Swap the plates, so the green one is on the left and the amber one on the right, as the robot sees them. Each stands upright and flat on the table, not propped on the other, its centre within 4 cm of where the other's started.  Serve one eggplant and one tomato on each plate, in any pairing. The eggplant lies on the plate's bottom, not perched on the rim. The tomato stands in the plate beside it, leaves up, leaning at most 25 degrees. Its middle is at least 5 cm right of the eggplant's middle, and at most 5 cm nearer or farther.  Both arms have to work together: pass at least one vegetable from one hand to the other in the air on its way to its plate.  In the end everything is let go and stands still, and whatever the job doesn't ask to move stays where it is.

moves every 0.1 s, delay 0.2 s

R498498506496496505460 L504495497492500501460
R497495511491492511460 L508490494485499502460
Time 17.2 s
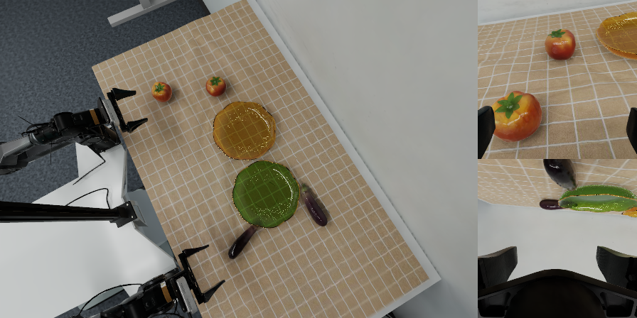C576 R480692219587525543454508588102 L411699350584535542540513409102

R497493516488489514460 L513485492479498502460
R499491517486489514468 L517483491476498502468
R501493518484489514481 L521485491475497502481
R503494518483489514494 L523486492475496502493
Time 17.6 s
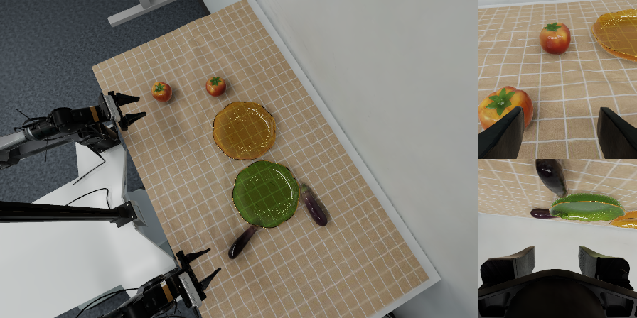C576 R479691223579538548446509583049 L413697348582544538541502409050

R505496520481489512500 L526488493475496503500
R507497521480490511500 L528490494475495503500
R510498523480491509500 L531492494475495503500
R512498524480492508500 L533494494475494503500
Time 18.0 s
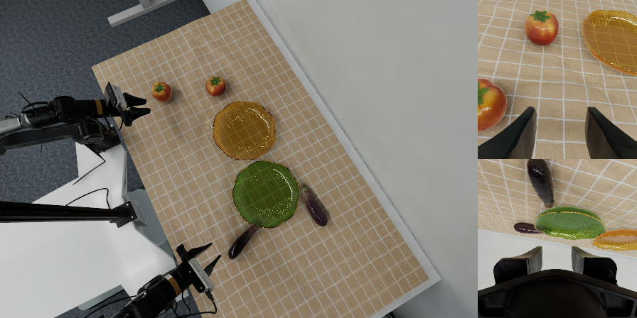C576 R480690230565559548433513573037 L420693346578556528545481413037

R513500527479492507500 L535496496476493504500
R513502529479492506500 L537498497477493504500
R513506532478492504500 L539502496477492504500
R513508535478492503500 L540505496477492504500
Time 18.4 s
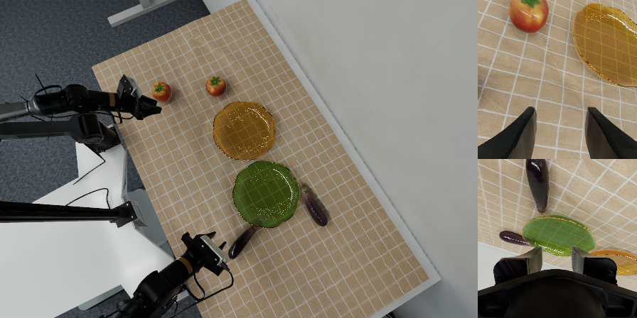C576 R483690238553575539425520563037 L430692345573566518552462424037

R511512537478492501500 L540509496477491505500
R510514538478493500500 L540511497478491505500
R507512527483495499500 L530509497484494504500
R506512527485495498500 L528512496485494504500
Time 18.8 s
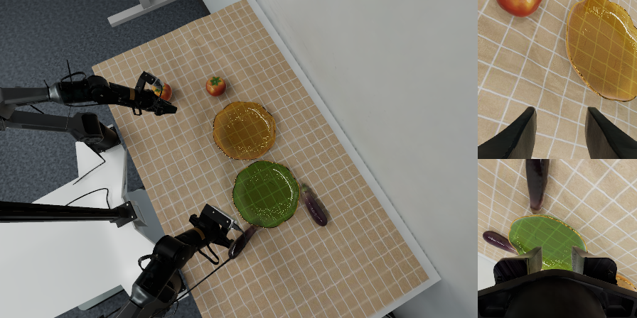C576 R487694251545586524418529549037 L443694344567573508562449440037

R505515530484495497500 L529514496485493504500
R504514528485495496500 L527514496486493504500
R502517529485495495500 L528516497486493504500
R501518529485495494500 L528518497486493504500
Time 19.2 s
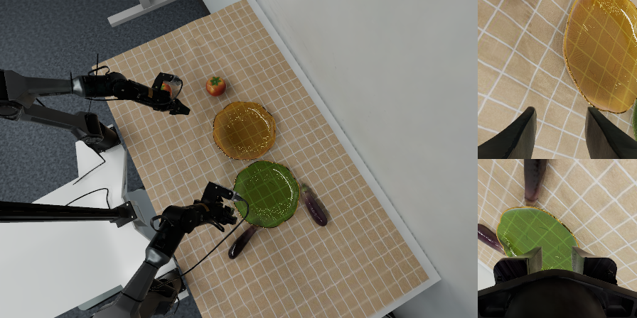C576 R488699261544589511415538537037 L452699344563578500569445453037

R500518529485496494500 L528518497486493504500
R501511518490497495500 L519511496490495503500
R500509514492498495500 L516510496492496502500
R500508513493498495500 L514510495492496502500
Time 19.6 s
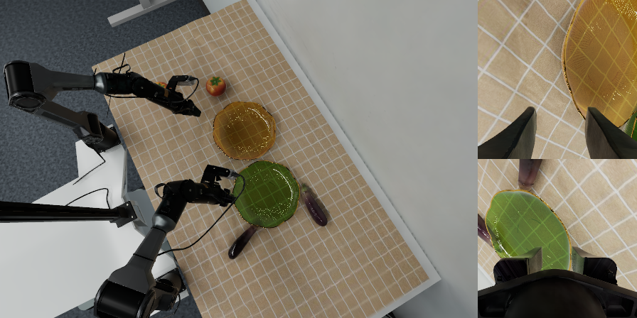C576 R488706271548588501415546526037 L460705344559581495575443466037

R500509514493498495500 L514511495492497503500
R499508512494498495500 L513509496493497502500
R500506509495498496500 L511507496494497502500
R501504508495498496500 L509506496495498501500
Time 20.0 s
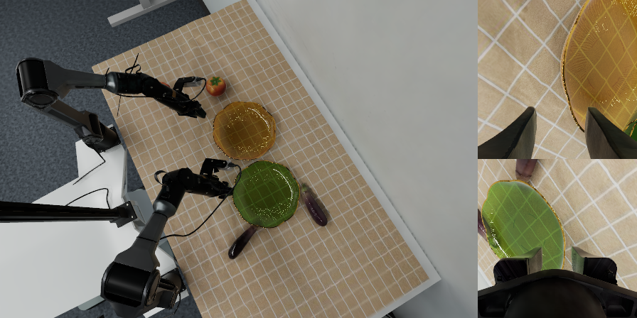C576 R487709275551586496416550520037 L463709344556582492578444474037

R501503507496499496500 L508505496495498501500
R501503507496499496500 L508505496496498501500
R501503507496499496500 L508505496496499501500
R501503506496499497500 L508504496496499501500
